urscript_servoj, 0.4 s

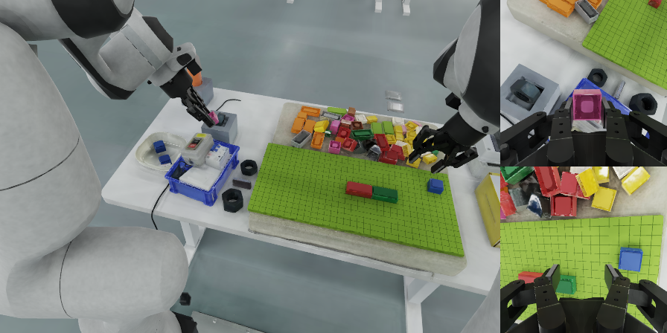R joints 42 18 -52 -127 40 128 -80, 529 -275 96, 1 30 -95, -3 -95 -30, 54. L joints 15 7 1 -131 -42 127 60, 516 293 127, 12 -52 -85, -87 -46 16, 30. Camera -115 2 679, 65 18 -74, 26 -96 0
servoj([0.7301, 0.3061, -0.9009, -2.2154, 0.7043, 2.2296, -1.3957]) # right
rq_move(93) # right
servoj([0.2697, 0.1155, 0.0096, -2.2855, -0.7344, 2.2234, 1.0467]) # left
rq_move(166) # left

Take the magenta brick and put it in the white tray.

servoj([0.8016, 0.4237, -0.9513, -2.2465, 0.5299, 2.4302, -1.2669]) # right
rq_move(92) # right
servoj([0.2065, 0.1993, 0.1174, -2.2166, -0.0893, 2.4150, 0.4683]) # left
rq_move(254) # left
